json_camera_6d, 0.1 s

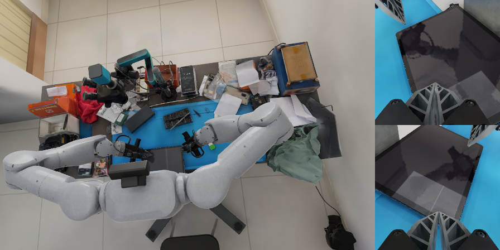R -28 133 1127, -57 40 71, -51 -85 7, 0. L -202 158 1147, 79 22 57, -28 96 2, 0. Camera 1143, -14 -24 -96
{"right": {"position": [-0.028, 0.133, 1.127], "rotation": [-0.638, 0.325, -0.698, -0.514, -0.855, 0.072], "gripper": 0.000}, "left": {"position": [-0.202, 0.158, 1.147], "rotation": [0.542, 0.170, -0.823, -0.278, 0.960, 0.015], "gripper": 0.000}}

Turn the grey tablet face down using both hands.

{"right": {"position": [-0.022, 0.139, 1.126], "rotation": [-0.582, 0.373, -0.723, -0.545, -0.839, 0.006], "gripper": 0.000}, "left": {"position": [-0.209, 0.166, 1.146], "rotation": [0.494, 0.230, -0.839, -0.296, 0.951, 0.086], "gripper": 0.000}}
